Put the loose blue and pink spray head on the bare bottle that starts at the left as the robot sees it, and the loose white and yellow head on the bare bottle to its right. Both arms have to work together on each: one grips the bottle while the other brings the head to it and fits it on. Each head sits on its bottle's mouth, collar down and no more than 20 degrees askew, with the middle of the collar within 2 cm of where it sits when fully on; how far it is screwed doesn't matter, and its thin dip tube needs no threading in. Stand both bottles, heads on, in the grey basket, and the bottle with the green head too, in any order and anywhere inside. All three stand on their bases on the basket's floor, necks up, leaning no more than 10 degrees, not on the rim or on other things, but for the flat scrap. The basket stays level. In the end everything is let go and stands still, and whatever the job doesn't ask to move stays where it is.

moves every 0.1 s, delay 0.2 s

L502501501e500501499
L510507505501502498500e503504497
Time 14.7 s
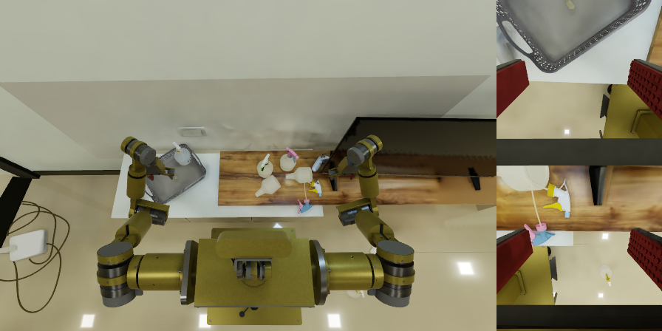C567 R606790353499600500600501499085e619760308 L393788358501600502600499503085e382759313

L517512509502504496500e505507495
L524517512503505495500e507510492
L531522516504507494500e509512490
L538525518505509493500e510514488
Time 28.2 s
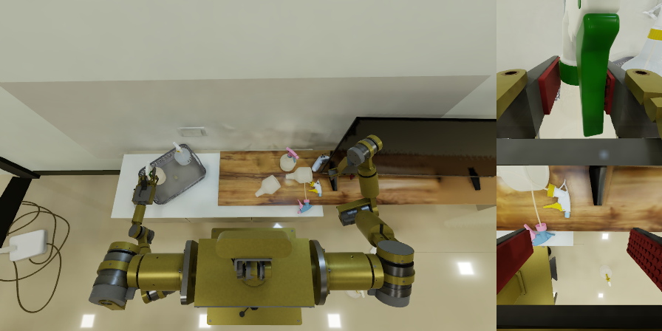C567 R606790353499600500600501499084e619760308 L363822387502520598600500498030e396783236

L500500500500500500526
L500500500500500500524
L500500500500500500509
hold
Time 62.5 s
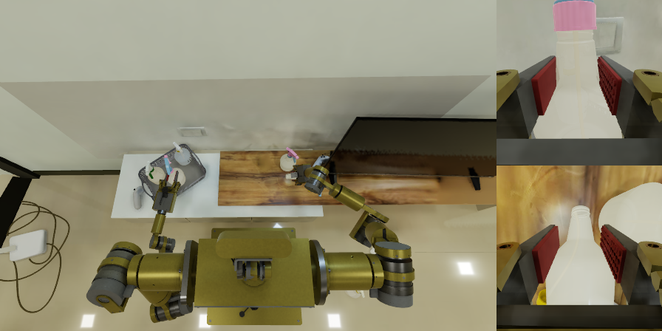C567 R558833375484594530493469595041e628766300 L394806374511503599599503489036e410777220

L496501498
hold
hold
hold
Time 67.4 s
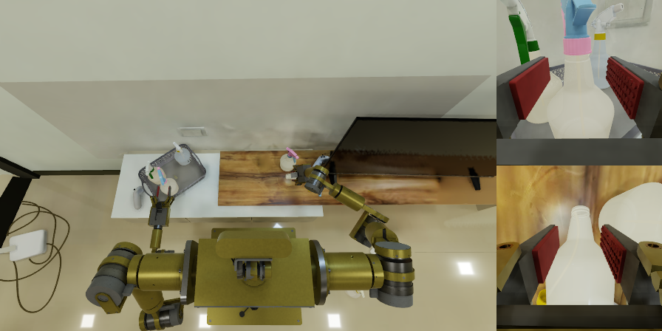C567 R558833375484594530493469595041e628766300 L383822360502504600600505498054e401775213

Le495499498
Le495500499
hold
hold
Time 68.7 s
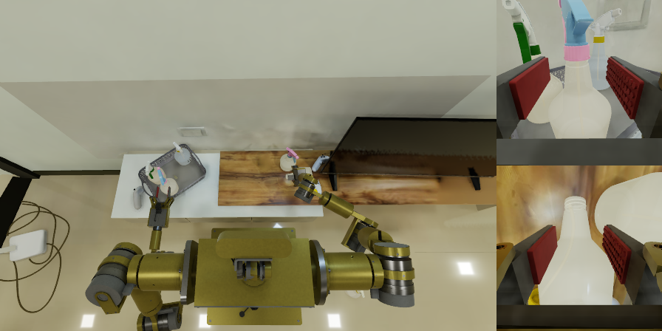C567 R559837377498591541490459591045e619773294 L383821359502504600600505498054e400774211

R498510502
R499510503
R500509504
R500508504e491505493
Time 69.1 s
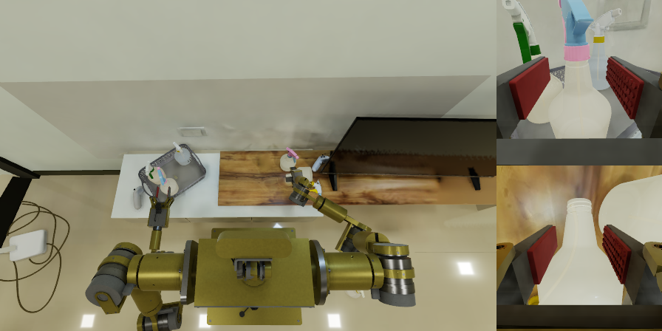C567 R559842378501590544489457589045e613776289 L383821359502504600600505498054e400774211

R500509504e489506491
R499509503
R500506503
R500505502
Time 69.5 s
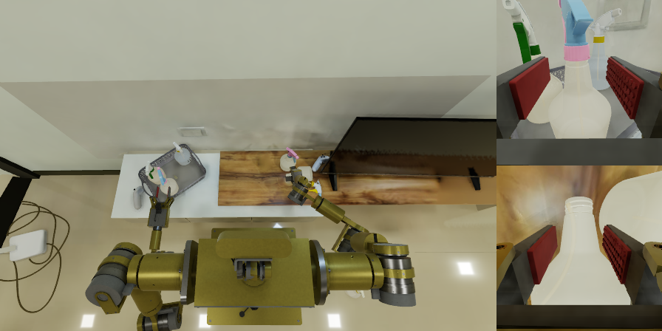C567 R559845380501590544489456589045e611778288 L383821359502504600600505498054e400774211

R500503501500500500460
R500500500500500500460
R500500500500500500465
R500500500500500500466
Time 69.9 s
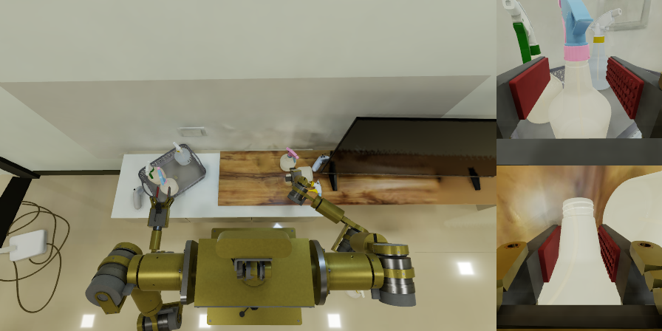C567 R559847381501590544489457589035e610778288 L383821359502504600600505498054e400774211

R500500500500500500466
R500497498
R500493495
R499492495e495504493
R500492495e494504492
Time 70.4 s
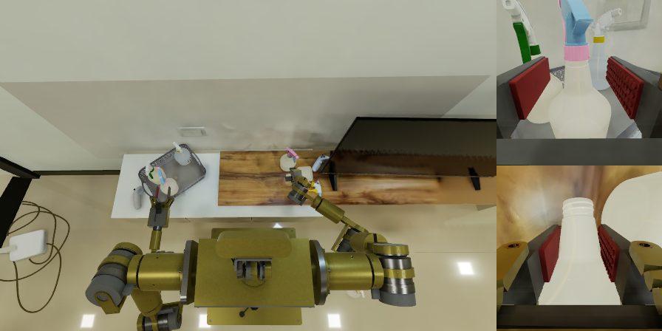C567 R559846380501590544489457589035e610778288 L383821359502504600600505498054e400774211

R499492495
R499492495
R500492495
R500492495
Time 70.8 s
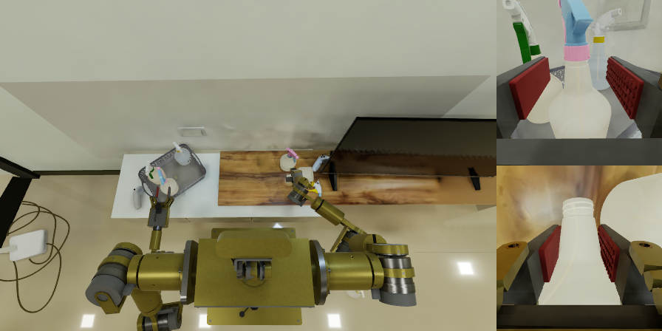C567 R559843378501590544489457589035e609779286 L383821359502504600600505498054e400774211

R500492495
R500492495
R499496497e495503495
Re495502496
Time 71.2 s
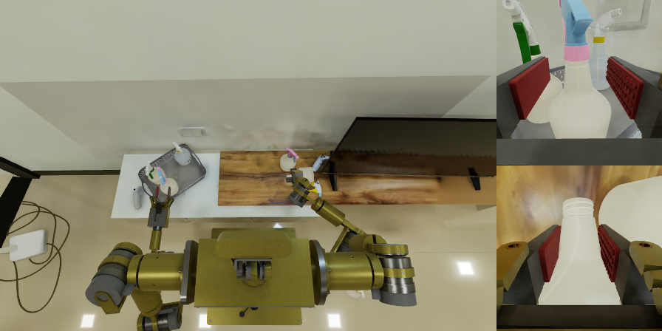C567 R558839376501590544489456589035e609779285 L383821359502504600600505498054e400774211

hold
hold
hold
R477502498500498500490e487500503
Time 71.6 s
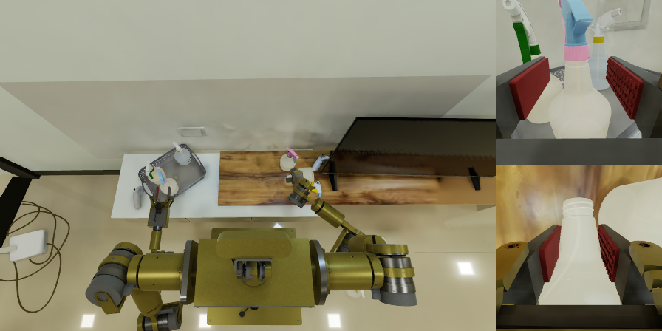C567 R558838375501590544489456589035e606780284 L383821359502504600600505498054e400774211

R426504492500491500490e457496511
R389497488501485500490e437491515
R409491490502488500490e447489512
R460493495501495501490e477494505
R493497499
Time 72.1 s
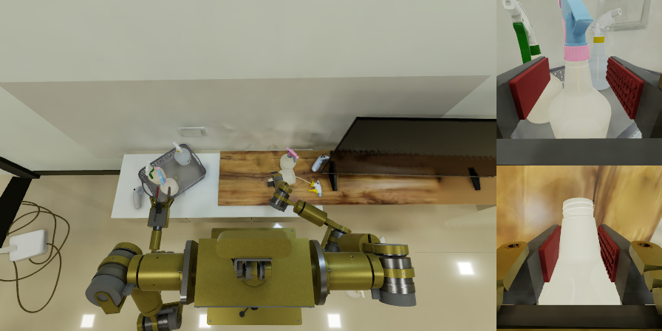C567 R527839372495590544476456587035e592778288 L383821359502504600600505498054e400774211

hold
hold
hold
R500505500
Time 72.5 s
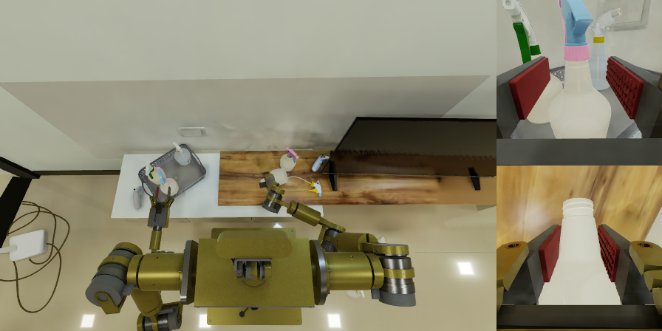C567 R521837372493589545474455586035e587777289 L383821359502504600600505498054e400774211

R500509500
R500510500
R500509500
R501509500e495503492
R501510500e495503491
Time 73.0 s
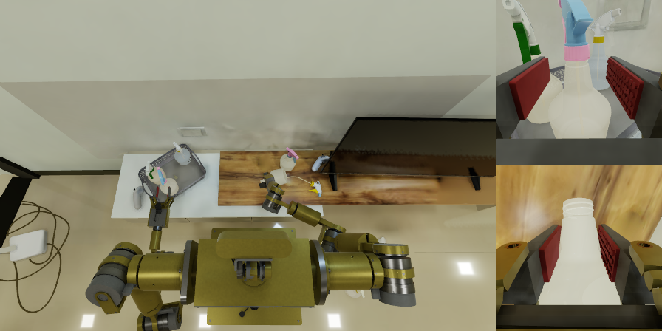C567 R521840372493589545474455585035e587777288 L383821359502504600600505498054e400774211

R500511499
R500509500
R500507500
R500505500
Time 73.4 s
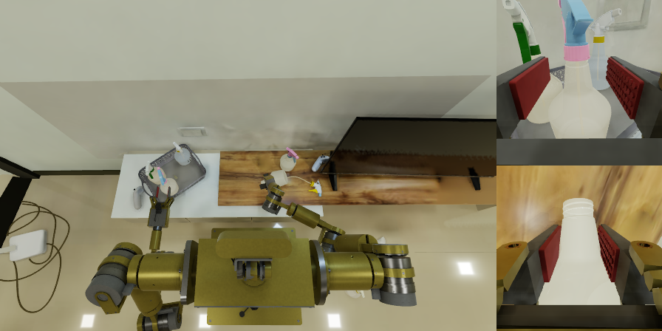C567 R522845372494589545474455586035e586778286 L383821359502504600600505498054e400774211

R500505500
R500505500
R500502500500500500514
R501500499500500500511
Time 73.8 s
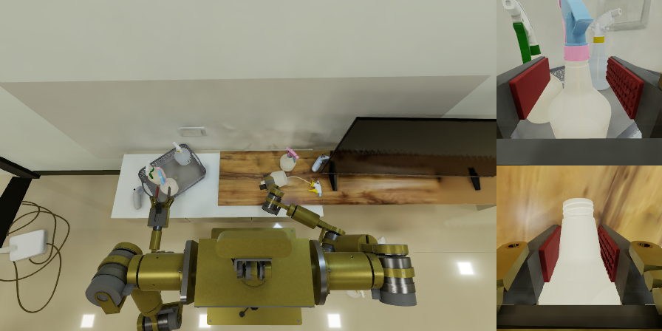C567 R522847372494589545474455585035e586778286 L383821359502504600600505498054e400774211

R501500500500500500510
hold
Re496501497
Re496501497
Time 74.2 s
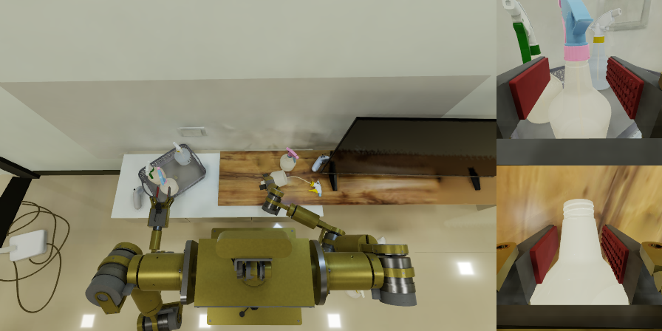C567 R522847372494589545474455585043e586778286 L383821359502504600600505498054e400774211

hold
R500496498
R501492496
R500490496
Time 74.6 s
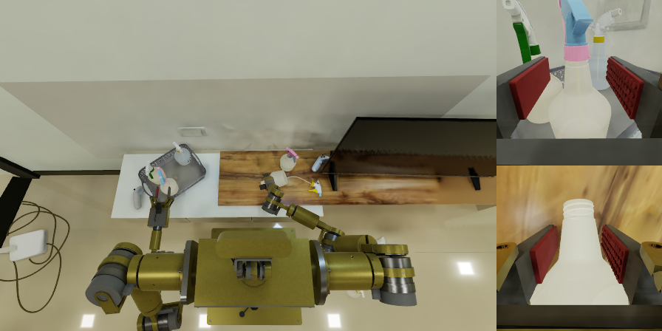C567 R522847372493589545474455585043e586779285 L383821359502504600600505498054e400774211

R500490496
R500490496
R501490496
R501490496
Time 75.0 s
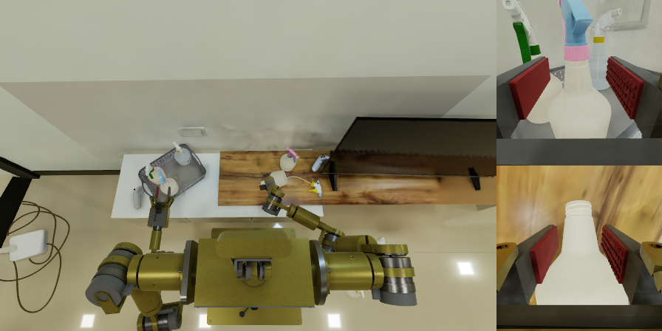C567 R522843370493589545475455586043e586779284 L383821359502504600600505498054e400774211

R501490497
R500490497
R500490497
R500490498
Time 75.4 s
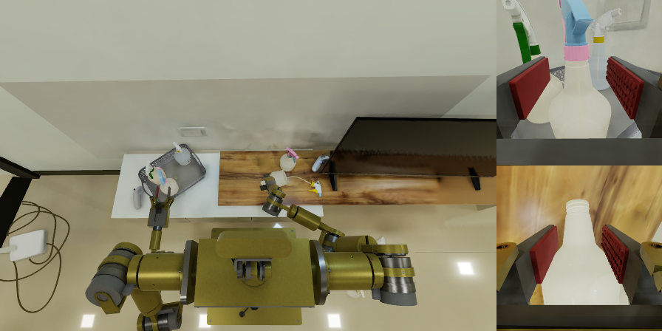C567 R522839368493589545474455586043e586779284 L383821359502504600600505498054e400774211

R500490498
R500489497
R501489497
R500494499
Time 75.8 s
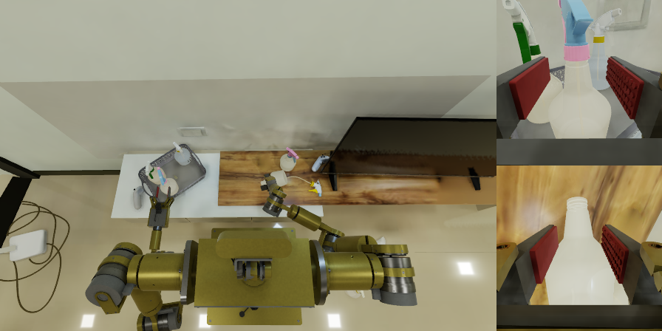C567 R523836367494589545474455586043e586779284 L383821359502504600600505498054e400774211

hold
hold
hold
hold
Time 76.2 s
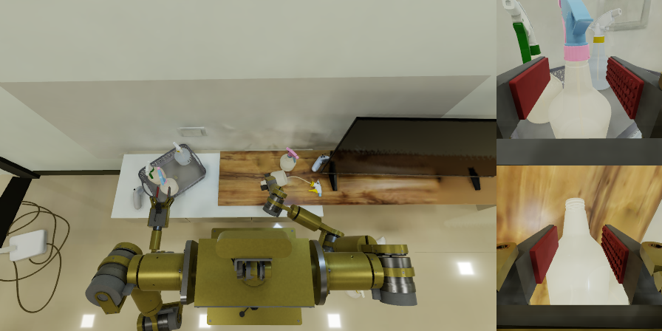C567 R522833366493589545474455586043e585779284 L383821359502504600600505498054e400774211

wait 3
Re499500499
R500500499500498499500e499501498
R499499498500496499500e499502495
R498498497501494499500e499503492
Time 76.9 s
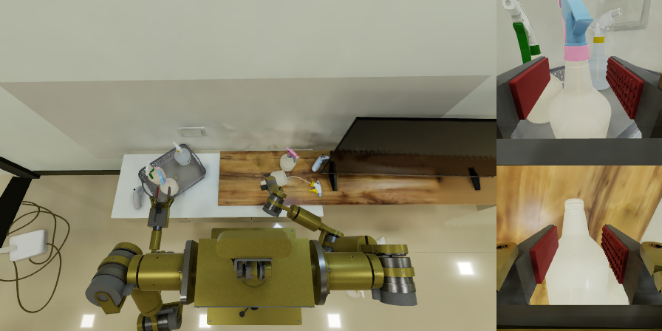C567 R522832366493589545473455585043e585779283 L383821359502504600600505498054e400774211

R498498496501491498500e498504490
R499498495501490498500e498504488
R499498495501489498500e497504486
R500498495501488497500e496504485
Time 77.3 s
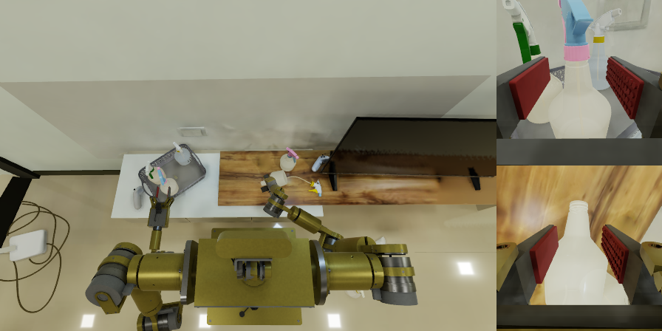C567 R522832365491589545463455581043e584780280 L383821359502504600600505498054e400774211

R502497495502488497500e496504484
R503497494503487496500e497505481
R505497494503486496500e496504481
R507498494503486496500e496504480
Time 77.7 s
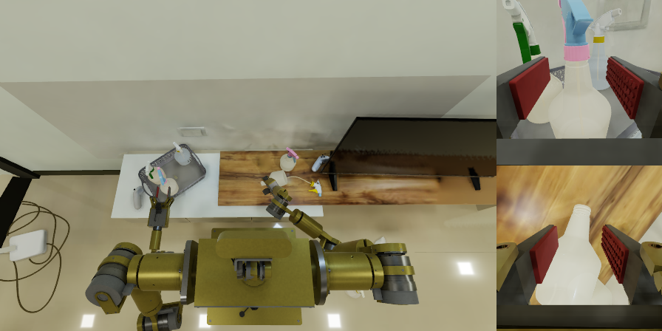C567 R522831363487588545446455571043e583782273 L383821359502504600600505498054e400774211

R509498494503486495500e495503480
R511498495503486494500e495502481
R513499495503487494500e495502480
R515500494504488494500e495501479
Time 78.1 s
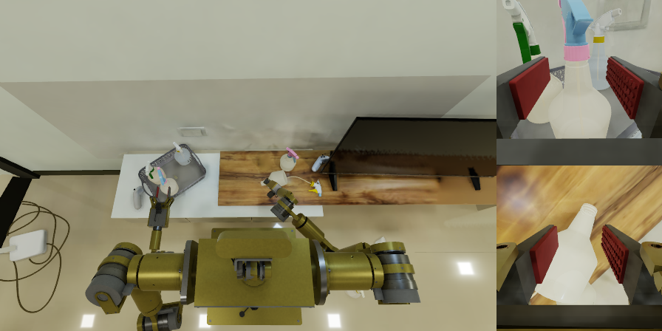C567 R525829361483587546428457555043e581784265 L383821359502504600600505498054e400774211

R516501494504488493500e496501479
R518501494503488493500e495500481
R518501494503489493500e496500482
R518502494503490493500e496499483
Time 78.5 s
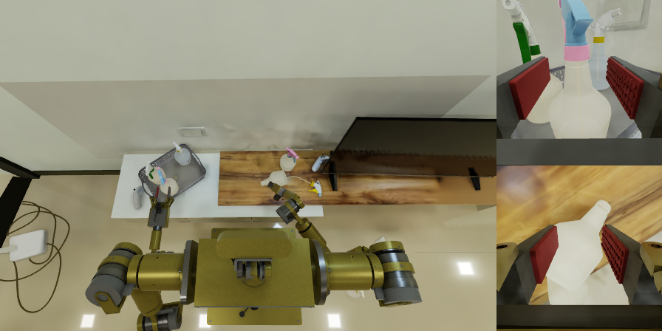C567 R532829359483586548415463537043e579784256 L383821359502504600600505498054e400774211

R518502494502491493500e496499485
R518502494501492493500e496499487
R516502495502492494500e497499487
R514502495502494495500e498499487
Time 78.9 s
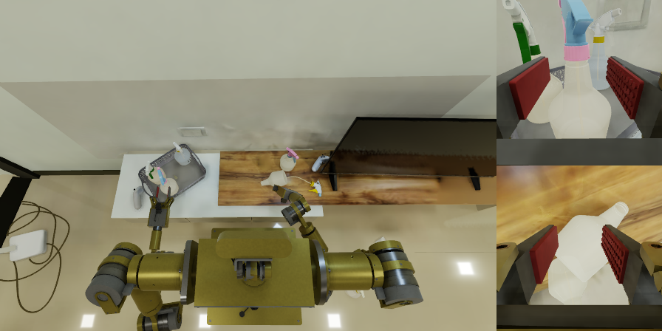C567 R539829356485586549407471521043e578784249 L383821359502504600600505498054e400774211

R512502495501495496500e498499491
R508502496500496497500e498499494
R505502498e499499497
R502501499e500500498
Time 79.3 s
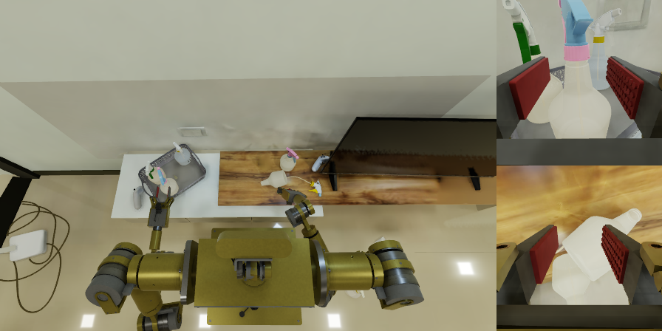C567 R544830354486586549403477512043e577784245 L383821359502504600600505498054e400774211

hold
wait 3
R501500500500499499500e501500500
R502503500500496497500e504501503
R504506501500491495500e508503507
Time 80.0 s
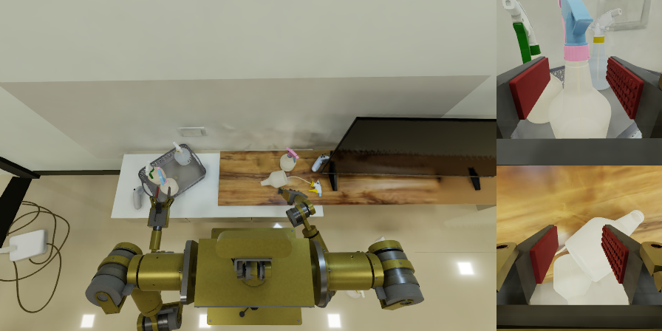C567 R545830354486586549403478511043e577784245 L383821359502504600600505498054e400774211

R507508502499487493500e511503511
R511510503498485491500e513504515
R514511504499482490500e517504518
R517511505499480489500e520504520
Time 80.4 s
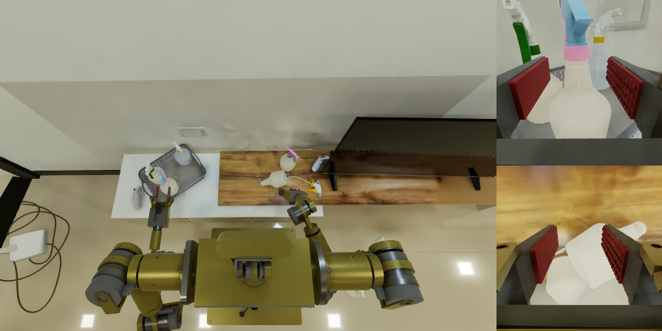C567 R547832354486588546401486497043e580784248 L383821359502504600600505498054e400774211

R520511505498478488500e520503523
R523510508497477487500e522501526
R527509509497477487500e523500527
R529505511498476488500e524498526
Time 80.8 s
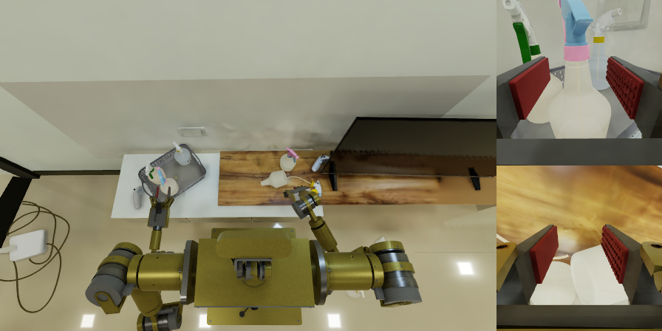C567 R554838356488592538407503465043e588786256 L383821359502504600600505498054e400774211

R531504510497476489500e525497525
R532502510497477490500e524495526
R533499511497478490500e523494525
R531497510497480491500e521493524
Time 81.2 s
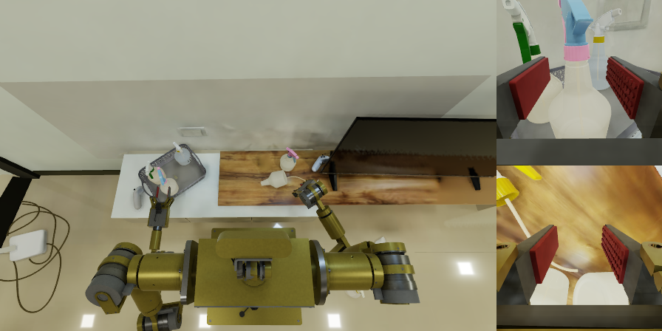C567 R566840359492595530428515432043e599785268 L383821359502504600600505498054e400774211

R529495510497482493500e520492522
R527494508497484494500e518492519
R523493507498486495500e516493516
R519494506498489496500e513493513
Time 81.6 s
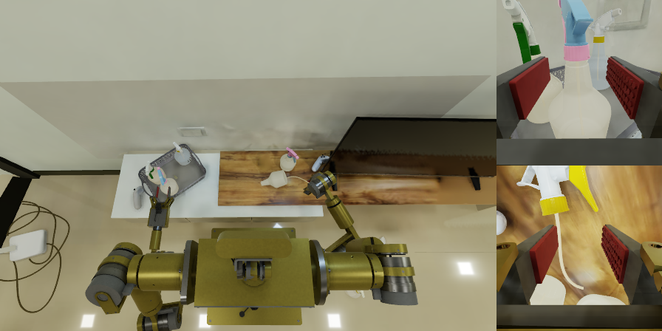C567 R579839363495597523454518413043e608782277 L383821359502504600600505498054e400774211

R514495505498493498500e509495510
R508497503499496499500e505497505
R503499501e502499501
hold
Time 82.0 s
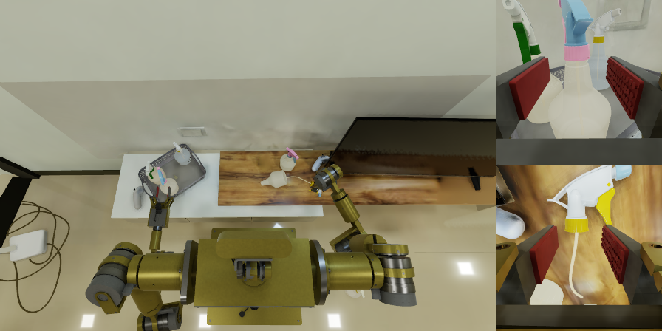C567 R586837365497598519468517407043e613779282 L383821359502504600600505498054e400774211

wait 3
L506499499500502499500e500499499
L521496496500505498500e501497495
L535495492499509496500e503494491
L544495488498511495500e503493489
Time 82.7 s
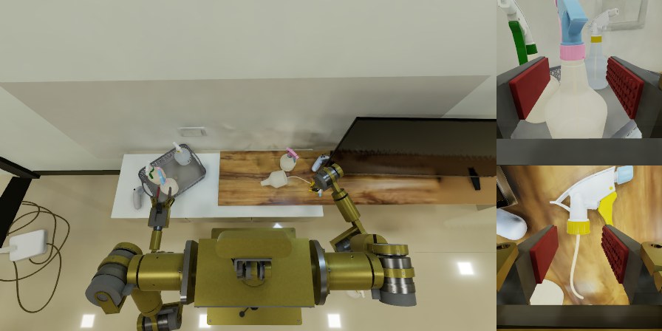C567 R587837365497598519469517407043e613779282 L386821359504504600600504496054e401773210

L540497488498510497500e503493490
L526499491499507497500e502496494
L510500496e501498497
hold
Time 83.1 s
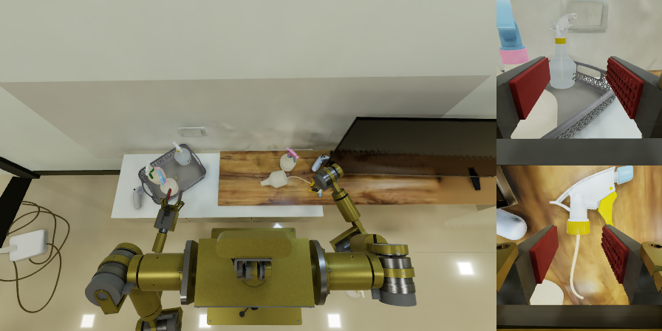C567 R587837365497598519469517407043e613779282 L402819354519506598598497481054e401771206

hold
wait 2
L504499502500501501500e500500501
L516496508502504503500e499504506
L532492517505507506500e499509513
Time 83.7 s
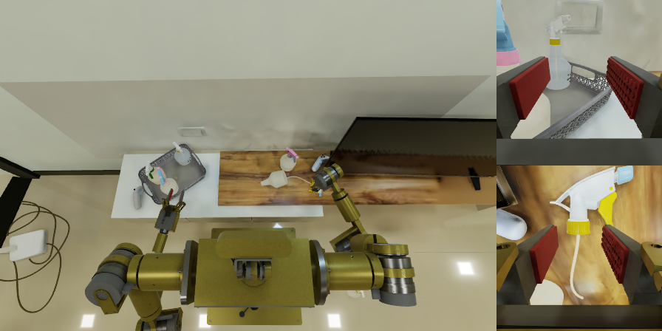C567 R587837365497598519469517407043e613779282 L404818354521506598598497479054e401771207

L548487524507511509500e499513520
L565482528510515512500e499516528
L578477529513517515500e499518534
L589471528517519517500e498519541
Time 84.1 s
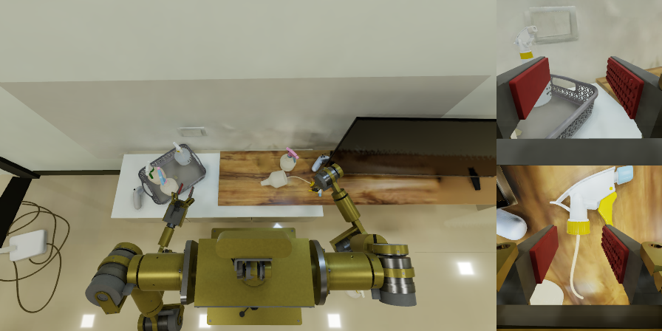C567 R587837365497598519469517407043e613779282 L417816359530502595595506470054e401774211

L599467523521522519500e498519548
L604465516524523521500e499517553
L609466506527524524500e499514557
L607468495531525526500e499510561
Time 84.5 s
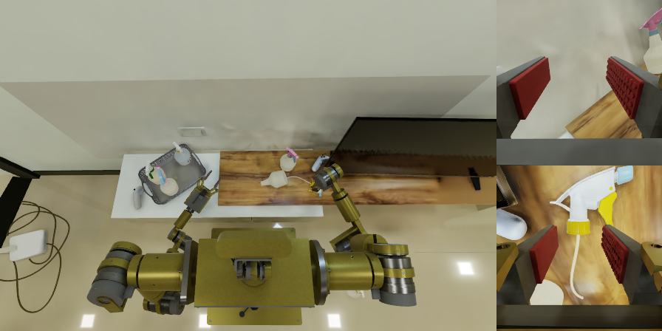C567 R587837365497598519469517407043e613779282 L461803370562489578573546449054e401782231

L602476483534526527500e499505564
L594485476537526528500e499500567
L584498470540526528500e499494567
L567511469541526528500e500489565
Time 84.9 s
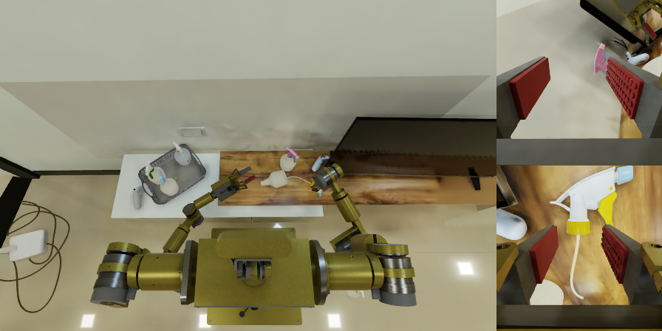C567 R587837365497598519469517407043e613779282 L502792366587489547533585459054e401786253

L551524470541525528500e500484563
L534534477542525528500e500479561
L517543486541525528500e501475557
L501546499539524527500e501471554
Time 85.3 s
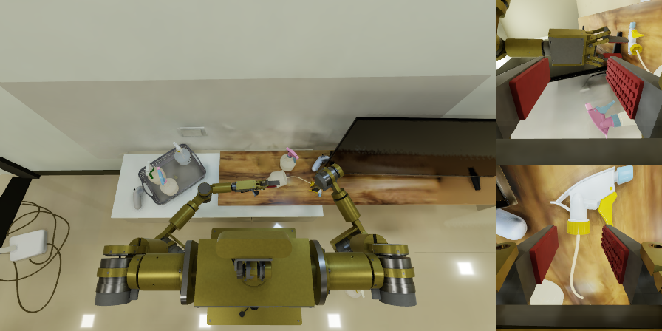C567 R587837365497598519469517407043e613779282 L534800350598518505482595525054e402781284

L488546510536522526500e501470547
L477543522534520525500e501470541
L470536530531519523500e501470536
L467529534527517521500e501472530
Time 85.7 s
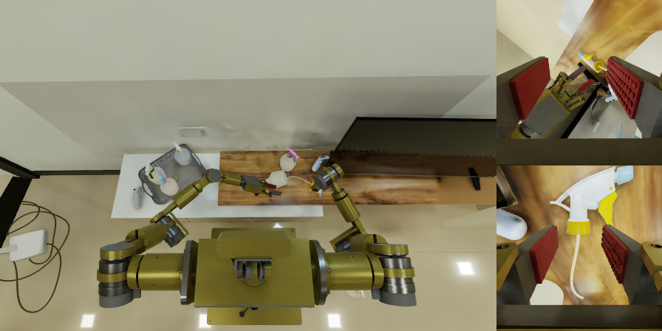C567 R587837365497598519469517407043e613779282 L533820350583556494470552580054e403769306

L468522535522514518500e501475525
L472514532517510514500e500480518
L478508525512507510500e500485513
L488504514507504506500e500491507
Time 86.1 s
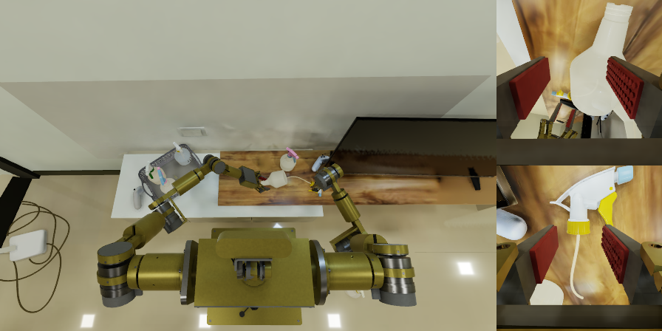C567 R587837365497598519469517407043e613779282 L520832364562578503483510598054e403758318

L496501505503501502500e500497502
hold
hold
hold
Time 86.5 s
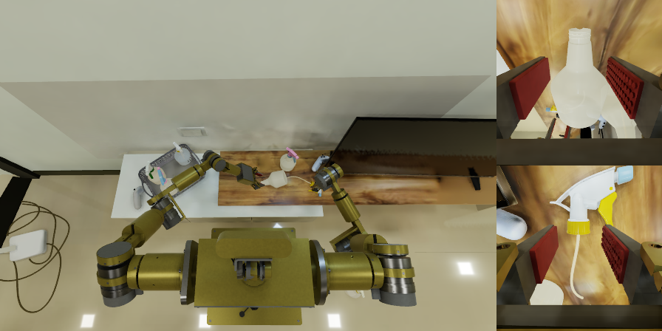C567 R587837365497598519469517407043e613779282 L515834370556582507488500599054e403755321

hold
L503504501
L506507501
L507508501
L507507501
R500504502 L507507501
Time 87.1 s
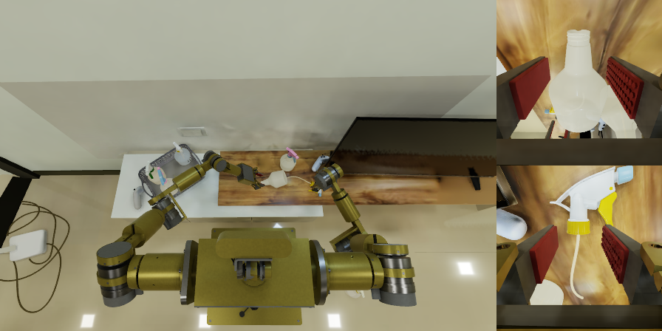C567 R587837365497598519469517407043e613779282 L516836370556583507488500599054e404755321

R499509503 L508508501e514501497
R498510503 L508508501
R499510503 L507507500
R499511503 L507508500
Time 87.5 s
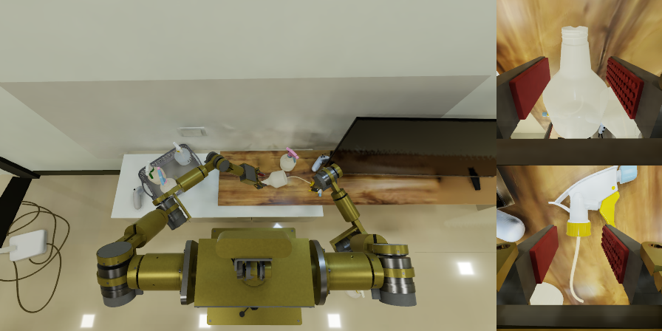C567 R587839365497598519469517407043e613779282 L519839371556583508488499599054e409755320

R499511502 L507508501
R500510501 L507508500
R500510501 L506508500
R500511502 L506508501
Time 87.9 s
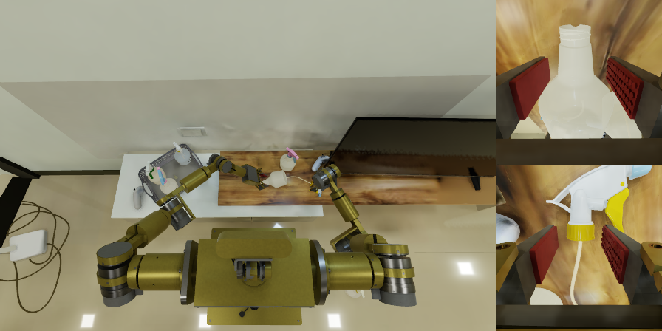C567 R586843367497598519469517407043e613779282 L521843371556583508488499599054e413754320

R500511502 L506508501
R501507500500499500494 L505506500
R502504498500499500494 L504504500e508493503
R502502499500500500460 L502502500500501500460e505494503
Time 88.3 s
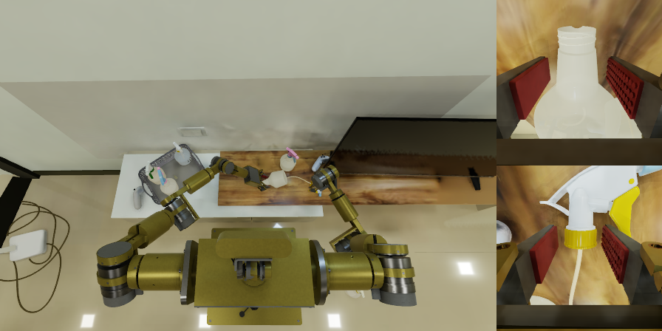C567 R586848368497598519469517406043e613779282 L523847371556583507488499599054e417754319

R501501500500500500462 L500500500500501501460
R500500500500500500470 L501499500500500500460
R500500500500500500470 L501500500500500500465
R500500500500500500470 L500500500500500500465
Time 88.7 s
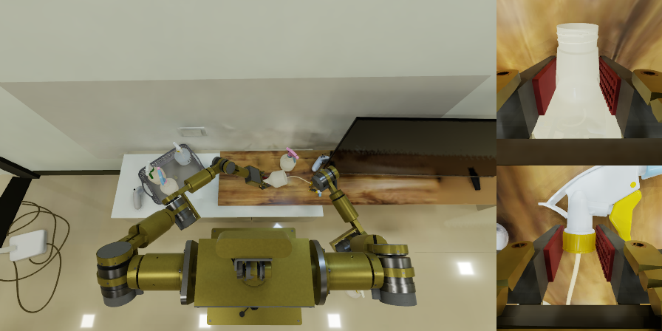C567 R586849367497598519470517406030e613780281 L525848372556583507488499599036e419752320

L500500500500500500465
R500495500
R500491500
R500489500
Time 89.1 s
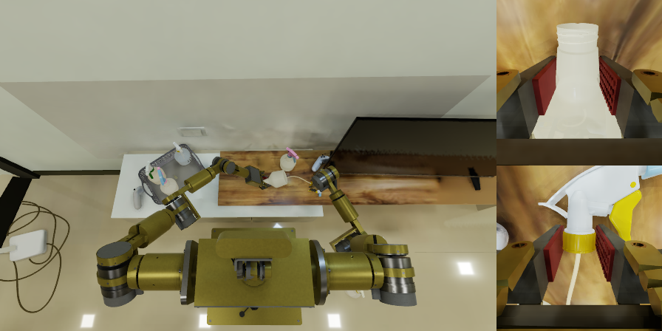C567 R586849367497598519470517406030e613780281 L525848372556583507488499599036e419752320

R500489500
R500489501
R500489501
R500489501
